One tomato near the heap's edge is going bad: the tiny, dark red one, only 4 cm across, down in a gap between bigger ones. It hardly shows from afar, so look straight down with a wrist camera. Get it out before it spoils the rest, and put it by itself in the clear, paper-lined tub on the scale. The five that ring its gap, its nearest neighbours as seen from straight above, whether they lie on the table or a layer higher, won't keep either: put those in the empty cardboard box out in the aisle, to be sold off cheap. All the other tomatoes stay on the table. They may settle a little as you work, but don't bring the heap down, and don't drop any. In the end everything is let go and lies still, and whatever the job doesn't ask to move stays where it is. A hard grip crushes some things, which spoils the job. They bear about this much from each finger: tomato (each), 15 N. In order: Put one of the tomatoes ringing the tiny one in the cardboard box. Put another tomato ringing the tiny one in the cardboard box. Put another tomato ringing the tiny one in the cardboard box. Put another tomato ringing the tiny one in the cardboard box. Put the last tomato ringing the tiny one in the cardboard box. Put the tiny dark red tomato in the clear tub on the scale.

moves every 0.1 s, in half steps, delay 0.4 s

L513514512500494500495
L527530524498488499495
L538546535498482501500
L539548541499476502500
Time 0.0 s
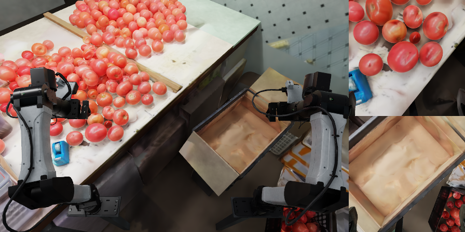C556 R604657360501588548600499500098 L408659362502589545600498500098

L533548548501470502500
L531548554501466502500
L530550556501464502500
L530552556503464503500
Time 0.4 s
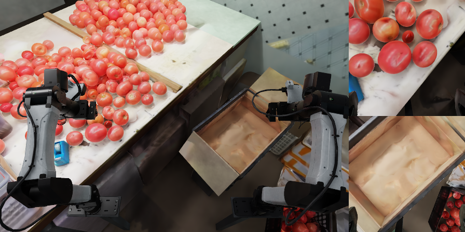C556 R604657360501588548600499500098 L415665365502591542600497501094

L531552554503466503500
L532552552503466503500
L532550552503466503500
L532552550503466503500
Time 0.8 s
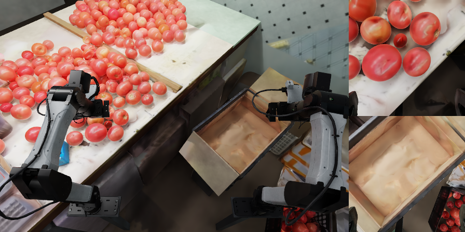C556 R604657360501588548600499500098 L423674372497592539599498512094

L517536538503472503500
L514532533503476503500
L511528528503478505500
L515530529501482504500
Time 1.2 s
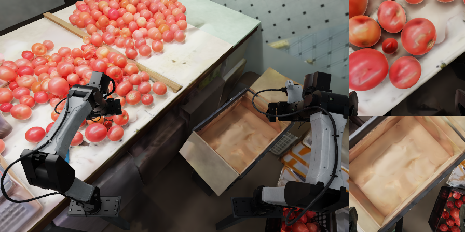C556 R604657360501588548600499500098 L431682379492592537597498524094

L512524524501486504500
L508516523503488503500
L506506522507490504500
L506504522507494504500
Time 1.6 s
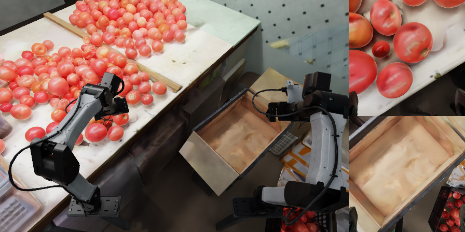C556 R604657360501588548600499500098 L434688382489593536595499532094

L506508522505494505500
L505510520503496505500
L503508519503496505500
L505506520505496503500
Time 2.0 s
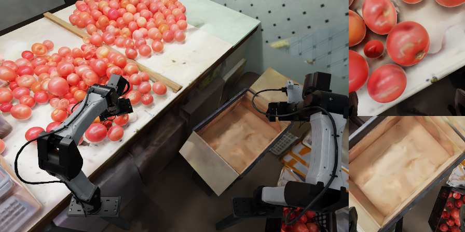C556 R604657360501588548600499500098 L437691384488593535594499535094

L502500517505496503500
L498498514505496503500
L495498511503496505500
L495498509503496505500
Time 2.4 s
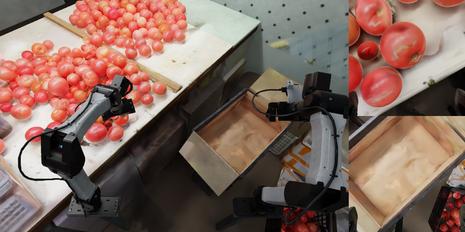C556 R604657360501588548600499500098 L438693385488593535594499535094

L495498509503496505500
L495496509503496505500
L496496507
L497498505
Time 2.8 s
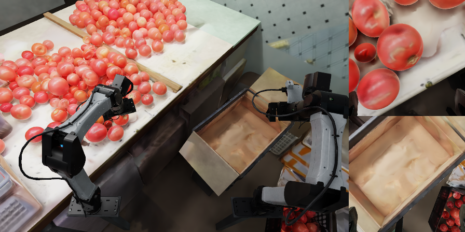C556 R604657360501588548600498500098 L439693386488593536594499535094

hold
hold
hold
hold
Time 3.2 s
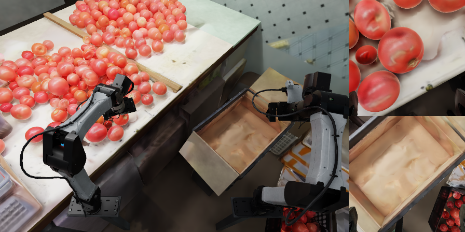C556 R604657360501588548600498500098 L438693387486592536593500536094

hold
L496522507
L490544516
L483568524
L481588526
L477592531
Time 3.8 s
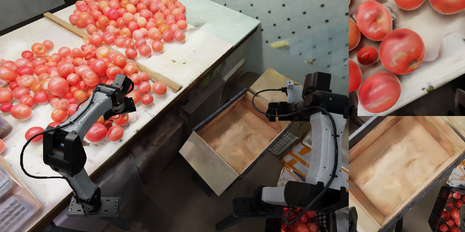C556 R604657360501588548600498500098 L438693388485592537593500537094

L483588533
L487578534
L492572531503506497500
L493562527501506496500
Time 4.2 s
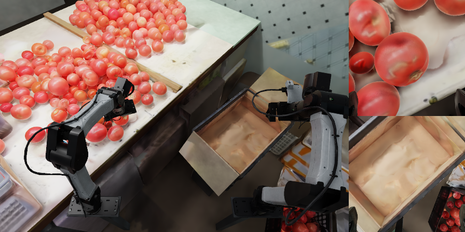C556 R604657360501588548600498500098 L436702391484592536593501538094

L494554521501506496500
L495550517499504496500
L495548511499504496500
L497538503497504495495
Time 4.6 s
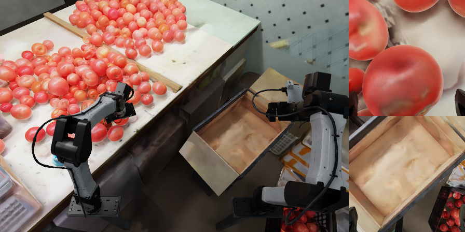C556 R604657360501588548600498500098 L434714396483592536592502538094

L497528497497504497495
L500518494497504497495
L502516492497506497495
L500516492495506497495
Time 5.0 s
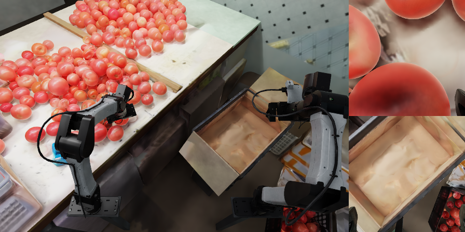C556 R604657360501588548600498500098 L433720400483591538592501538092

L501516490495504497495
L501514490495504497495
L502512492497502497495
L502508494497502497495
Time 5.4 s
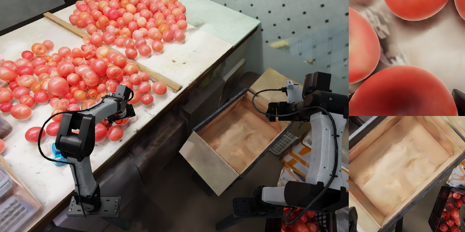C556 R604657360501588548600498500098 L433721400484591538593501538085

L502506494497502497495
L501504496498500499495
L501504496498500499508
L499486496
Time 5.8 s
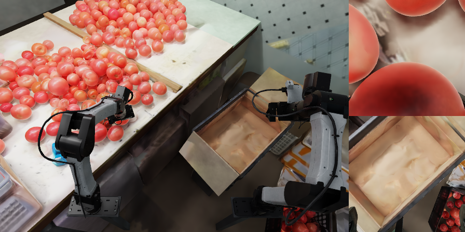C556 R604657360501588548600498500098 L433722400485591538593500537081

L501470496
L499448496
L499428496
L500416500
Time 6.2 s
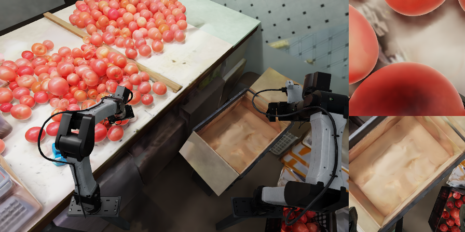C556 R604657360501588548600498500098 L433722400485592538593500536079

L499402510508498502500
L498408516512498501500
L497422518514498502500
L496434514516498502500
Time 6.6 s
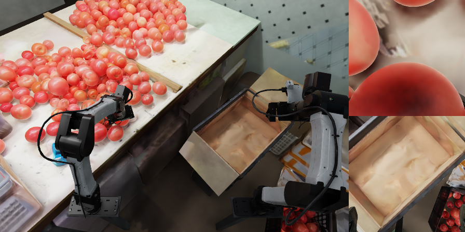C556 R604657360501588548600498500098 L433720397487594531594502535079

L498436516516498500500
L499434520518498501500
L499434520518498501500
L498438522518498501500
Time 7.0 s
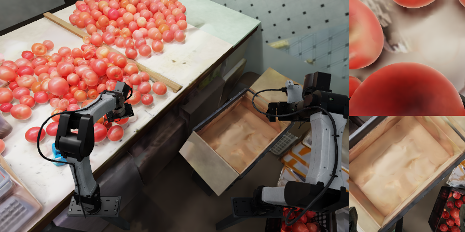C556 R604657360501588548600498500098 L433717397486595529594503535079

L497452520516498502500
L497476512510498503500
L495498503
L498508501
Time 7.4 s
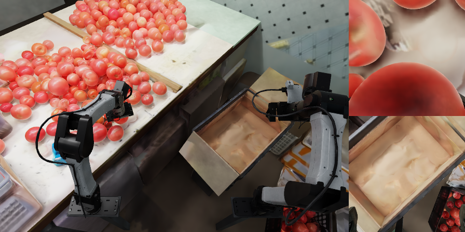C556 R604657360501588548600498500098 L433712398487594533594500535079

L498508501
L499508502
L499508502
L500508500
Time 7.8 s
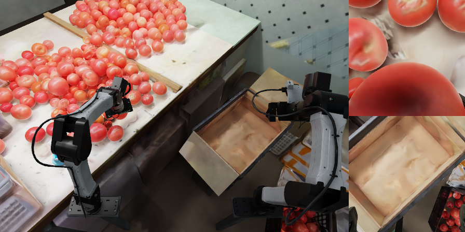C556 R604657360501588548600498500098 L433708399486592537593500536079

L500508500
L500508500
L500508500
L500508500
L501510498
L501510498
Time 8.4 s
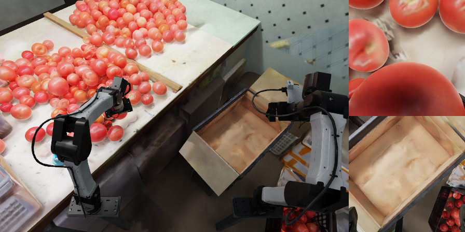C556 R604657360501588548600498500098 L433708399486592537593500536079

L501510498
L501508498
L501506498
L501504498
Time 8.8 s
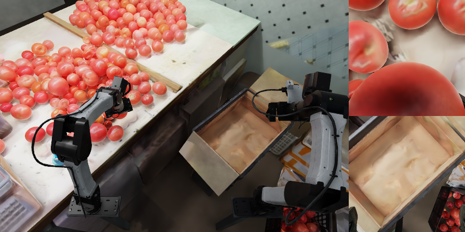C556 R604657361501588548600498500098 L433708400486592538593500536079

hold
hold
hold
R478510504497496512500 L516494496503512497500
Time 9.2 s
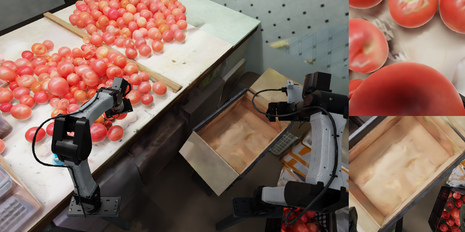C556 R604657361501588548600498500098 L433709399486592537593500536079

R456518511492494523500 L531486494507524496500
R433528517489490534500 L544478489512536493500
R414536520484488543500 L560460491518546488500
R408538517483488547500 L569444496525552484500
R405536516484488550500 L572438503528554481500
R403534515484488552500 L572444503528556481500
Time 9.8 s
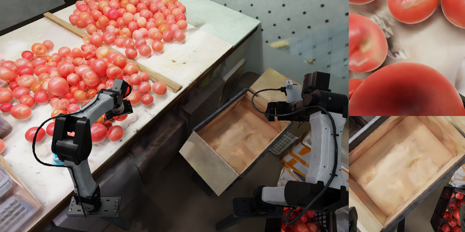C556 R600658362495588546600504503098 L434712397487592536595501531079

R402530519486488552500 L574450501528558483500
R403528521486488552500 L577454500528558483500
R403526521486488552500 L581452501528558481500
R403526523486488552500 L581448501530558479500
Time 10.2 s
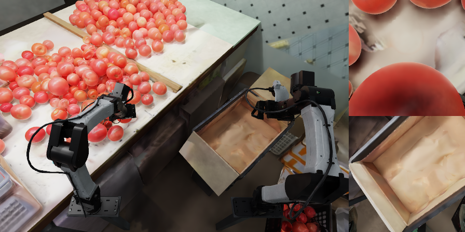C556 R588665365475589538597524507098 L442709395501590543599494509080

R401524523486486552500 L580446503532558480500
R401522521485486554500 L582444502533560478500
R403520521485488554500 L585442500533560478500
R403518521485488554500 L585442500533562478500
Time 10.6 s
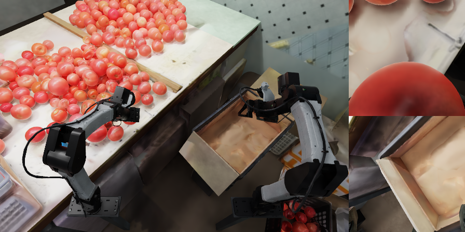C556 R576670368454584529588546510098 L450710393516587546598489486080

R403516521487488555500 L586440496533562476500
R403516521487486555500 L586438496533562476500
R404516519485486554500 L587438492533562476500
R405514522485486554500 L587440492534562474500
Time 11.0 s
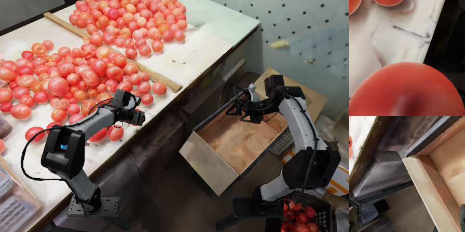C556 R563676371435573519576565510098 L458709392532583546592486462079

R405512520485486554500 L588444489532564473500
R407510521485486554500 L587448486530564475500
R409510521487486557500 L587454486530564475500
R409508521487486557500 L587458484528564474500
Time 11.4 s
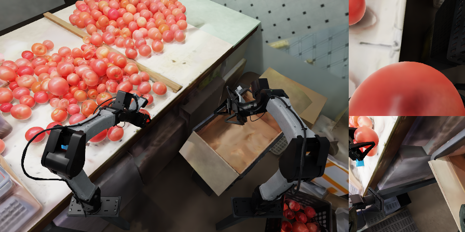C556 R550682374419558510559580509098 L467707390548576544579484441079

R411508522487486557500 L587454486530564475500
R411504524488486553500 L588446489530566473500
R415500523490484551500 L588438491533566472500
R439488519495486540500 L572436495528552472500
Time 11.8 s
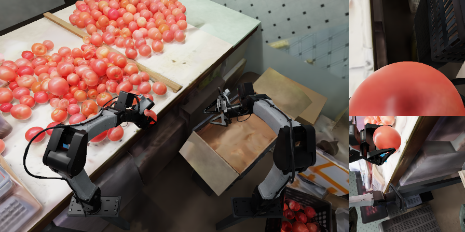C556 R538687377409542503542591505098 L475706388560571537564485425080

R448484517501490527500 L565440489526548474500
R455480515505492518500 L559444487523546475500
R452490510505492512500 L559446489521544475500
R462500504502494509500 L551448489517540476500
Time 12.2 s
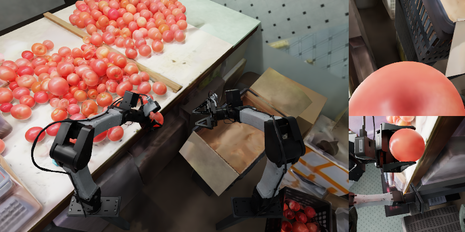C556 R525693380402521497521598497098 L484707387571565526543488411080

R467504508503496505500 L545450485515534477500
R472498511505498505500 L542450484512532478500
R474500512 L540452482512530480500
R474502512 L540454484510528480500
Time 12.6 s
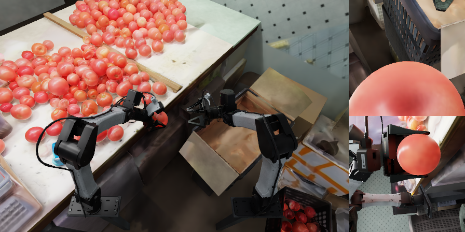C556 R518693382401513494513599498098 L490705386578560518528493404080

R476500512 L538456483509528482500
R475500514 L535458485507526481500
R475500514 L533458484507526481500
R480498511 L529458483505524481500
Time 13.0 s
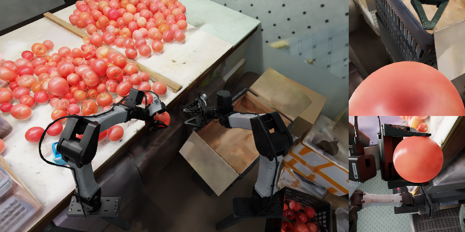C556 R515694382401512493512599497098 L493704386580558515521496402080

R487498509 L527458485505522483500
R490496508 L525458484503520482500
R492496508 L525458486503518482500
R492496508 L523458485503518482500
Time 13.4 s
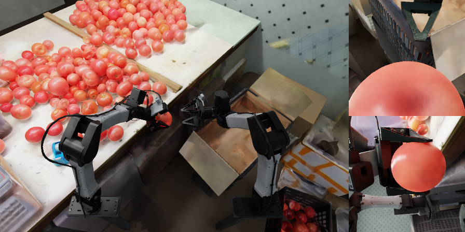C556 R512695383401511493512599498098 L494704385581558512517497401080

R492498506 L523458485503518482500
R493498504 L521462485502516484500
R495500503 L516472486502512486500
L510484486499508489500
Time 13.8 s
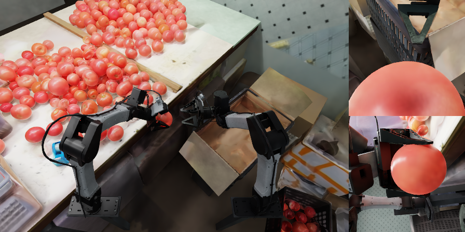C556 R512695384401511493511599498098 L495703385581557511515498401080

L505488491498506493500
L502492494
L501496498
hold
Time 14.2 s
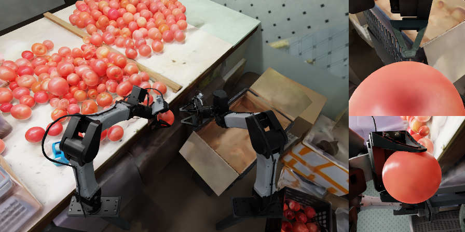C556 R511695384401511493511599500098 L497700384585552507510498400080

hold
hold
hold
R477504494
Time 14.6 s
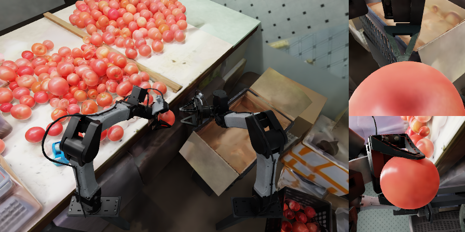C556 R511695384401511493511599500098 L498699383586551505508497400080

R453510489
R433512486
R430510489
R445504497
R457500505
R467498508
